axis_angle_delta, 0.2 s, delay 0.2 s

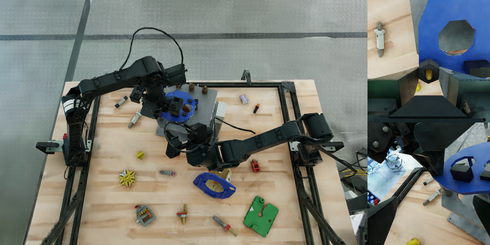R 49 51 208, 72 64 -27, 49 -74 -46, 80. L 147 121 181, -1 -1 -100, -33 -94 1, 26. Camera -310 19 1023, 43 1 -90, 0 -100 -1

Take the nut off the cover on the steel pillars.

right position: 0.0 0.0 0.0; rotation: -0.89 0.17 0.42 0.1
left position: 0.0 0.0 0.2; rotation: 0.00 0.02 1.00 53.8; gripper: 0.0
